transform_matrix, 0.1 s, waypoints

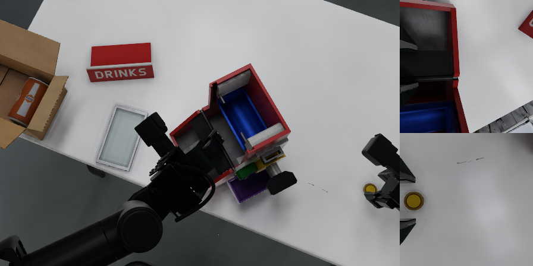R 512 -220 52, 5 21 -98, 97 -24 0, 48. L 437 150 97, 68 -3 -73, 63 -48 61, 42. Camera 217 66 1075, 23 11 -97, 42 -91 0
right matrix: 0.237 0.970 0.054 0.512 0.948 -0.243 0.206 -0.220 0.213 0.003 -0.977 0.052; gripper: 0.048
left matrix: 0.371 0.633 0.679 0.437 0.876 -0.481 -0.030 0.150 0.308 0.606 -0.733 0.097; gripper: 0.042

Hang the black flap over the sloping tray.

right matrix: 0.240 0.969 0.055 0.513 0.947 -0.246 0.208 -0.219 0.215 0.002 -0.977 0.053; gripper: 0.047
left matrix: 0.372 0.639 0.673 0.437 0.880 -0.474 -0.036 0.150 0.296 0.605 -0.739 0.095; gripper: 0.033
